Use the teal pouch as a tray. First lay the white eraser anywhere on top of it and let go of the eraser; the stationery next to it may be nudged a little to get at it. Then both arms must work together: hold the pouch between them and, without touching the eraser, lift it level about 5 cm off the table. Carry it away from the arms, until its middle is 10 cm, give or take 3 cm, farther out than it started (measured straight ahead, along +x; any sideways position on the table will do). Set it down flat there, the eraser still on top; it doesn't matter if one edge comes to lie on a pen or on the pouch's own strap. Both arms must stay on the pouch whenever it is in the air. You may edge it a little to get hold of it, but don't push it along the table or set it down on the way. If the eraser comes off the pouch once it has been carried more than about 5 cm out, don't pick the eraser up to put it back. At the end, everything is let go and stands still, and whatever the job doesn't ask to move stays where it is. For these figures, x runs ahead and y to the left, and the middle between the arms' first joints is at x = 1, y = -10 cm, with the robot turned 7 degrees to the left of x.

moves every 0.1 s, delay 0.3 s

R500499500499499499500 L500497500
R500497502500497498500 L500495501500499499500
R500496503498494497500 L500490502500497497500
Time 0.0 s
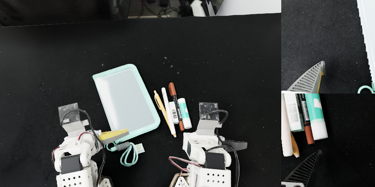C563 R536628289502588548600500496114 L470627289492585553597494525113

R499494504497490495500 L500486503500495496500
R499492505496487494494 L501488505500493494500
R498491506495485493494 L501492506500491493500
R498491507494484493493 L501495506500490492500
R498491507494483494500 L501496507501489492500
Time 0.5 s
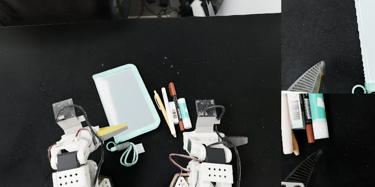C563 R536627290502590543600496505114 L469622289492585552594489531113

R497491507495483494494 L501497508501489492500
R497492508495483494500 L501498508500489491500
R497493508495482494494 L501499507500489491500
R497494507495482495500 L501499507500489492500
R497495507494482495495 L501500507500489491500
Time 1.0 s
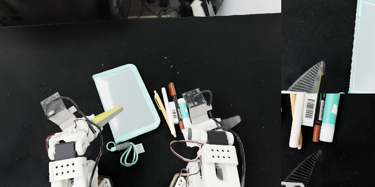C563 R534624292501595533593487534104 L469619293494585553583475549113

R497496507494482496500 L500500507500488491500
R496497506494482496494 L500500506500489492500
R496498505494482496500 L501500507501489492500
R496498505494482497494 L501501507500489491500
R496499505494482497500 L500501507500488492500
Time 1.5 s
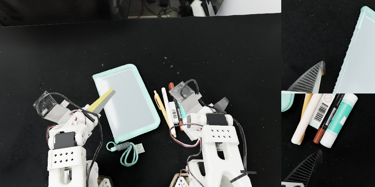C563 R532622295501597523576485563096 L469618297496585553565462566113

R496500506494482497494 L500501506500488492500
R496500505494482497500 L500501506500489492500
R496500505494482498494 L500501507500489492500
R495501505494481498500 L501501506500488491500
R495501505494481498495 L501501505500488491500
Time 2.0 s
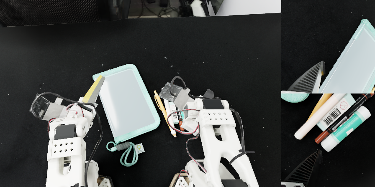C563 R529622297501599512552489585088 L468617300498584554542452577113

R496501505494482499500 L500501506500489492500
R496501505494482499494 L500502506500489492500
R495501504494481499500 L500502506500489492500
R495501504494482500494 L500502505499489492500
R495502504494482500500 L501501505500490493500
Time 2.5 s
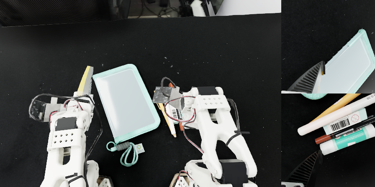C563 R527623298502600501522498598081 L468617304499584554515447583113

R496501504495485500500 L501501504500493494500
R497501503496488500500 L500502503499494496500
R498500503498491500500 L500502502499496497500
R498500502499494500500 L501502501500498498500
R498500501499497500500 L501502500
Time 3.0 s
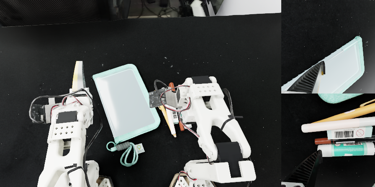C563 R524625299503600492493509599074 L467617306500584554493446584113

L501502500
L501502500
R499499502 L501502499
L500502499
hold
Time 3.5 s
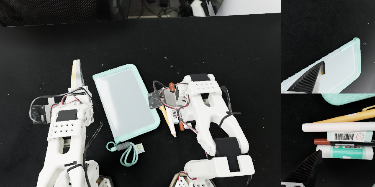C563 R524625299504599490487511599074 L467617307500584555489445583113

hold
hold
hold
R496501499
R492502498500500499500
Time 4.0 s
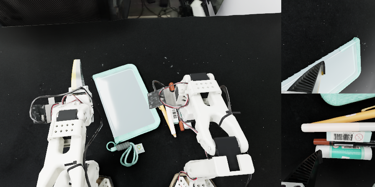C563 R524625299504599490486511598074 L467617307500583555489445583113

R490502497500502499500
R490503497
R494508498
R499512500
R500511500
R500509500
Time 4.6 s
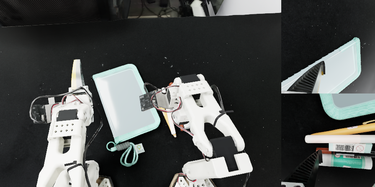C563 R520626298505599489485512598074 L467617307500583555489445583113

R500509500
R500508500
R500507500
R501507500
R501507499
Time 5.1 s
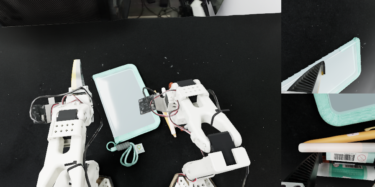C563 R519630298505599489485511598074 L467617307500583555489445583113

R500504499500501500476
R500502500501501500476
R500501501501501500484
R500501499500501500493
R500502499500501500493
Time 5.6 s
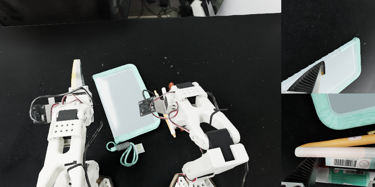C563 R520632298505599490485511598063 L467617307500583555489445583113

R501502499499501500493
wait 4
R500497499
R500492500
R500481499
R500470501
R493466510505495502490
R486467513506489502490
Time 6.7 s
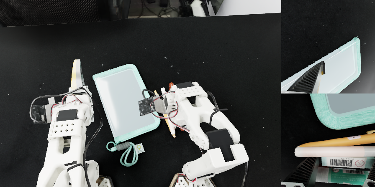C563 R520632297506599487486514598058 L467617307500583555489445583113

R481478515507484502490
R479490515506481502490
R478496514505481502490
R477497516506481502490
R476497516505481502490
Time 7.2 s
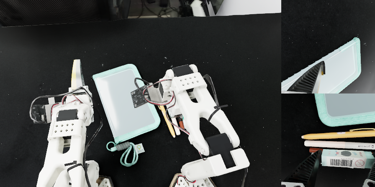C563 R514620301505600493472508596058 L467617307500583555489445583113

R475497516505481502490
R474497517506481503490
R473497517506481503490
R474498516506483503490
R478499514505485502490
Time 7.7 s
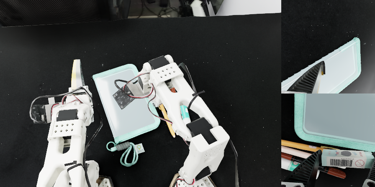C563 R502620307503600501442501582058 L467617307500583555489445583113

R484498511504489502490
R490502507503493501490
R493505504502495501490
R494505502501496501490
R495503503502497501490
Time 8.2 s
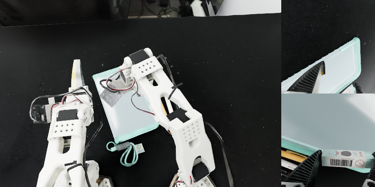C563 R493622313500600507425495566058 L467617307500583555489445583113

R495502504502497501490
R496500503502497501490
R497500502502498501490
R498501502
R498502501
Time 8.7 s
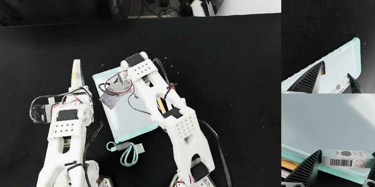C563 R491627314501600505423497563058 L467617307500583555489445583113

R498499501
R498496501
R498497501
R498496501
R498496501
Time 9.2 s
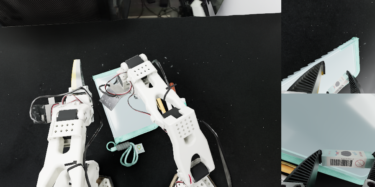C563 R491628314500600507423496563058 L467617307500583555489445583113

R498497501
R498497501
R499497501
R499498500
hold
R500499499500500500514
R501498499500500500511
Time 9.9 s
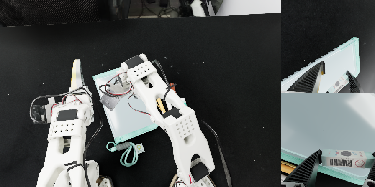C563 R491628314500600507422496562058 L467617307500583555489445583113

R501495500500500500508 L501501500
R502491500 L501502500
R504484502502500501500 L502504500499501500500
R506478505505500503500 L503506500499502500500
R510483512510500505500 L503509500
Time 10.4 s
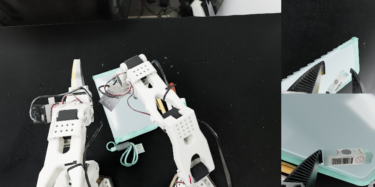C563 R491628314500600507422496562068 L467617307500583555489445583113

R513490516514500505500 L504511500499503500500
R516495517515499505500 L504513500498503500500
R516495517516499504500 L503515500
R516497517516499503500 L502516499
R516498517517499502500 L502516499
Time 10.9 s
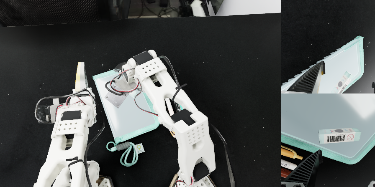C563 R493621318492597523420481556068 L468621308501584555491446583113

R512509511516498502500 L501514499
R508516505513498501500 L501511499
R506515500507498500500 L501507499
R505511501505499500500 L501505499
R504510501505499500500 L501504499
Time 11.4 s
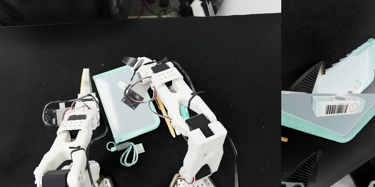C563 R498623326485585550418461542068 L469628308502584554492446584113

R504511499503499500500 L501503499
R504509499502500500500 L500504498
R503509499502500500500 L500504498
R503509499 L501505497
R503509499500500499500 L501505497
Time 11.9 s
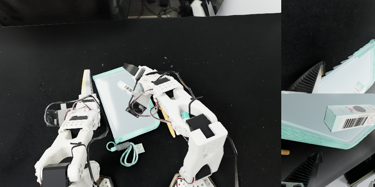C563 R498627326482579558417456534068 L469629309502583556492445583113

R503509499501499499500 L501506496
R503507499 L501506496
R503505499 L501506495497501500500
R503505498 L501506495496501500500
R503505498 L501506495496500500500
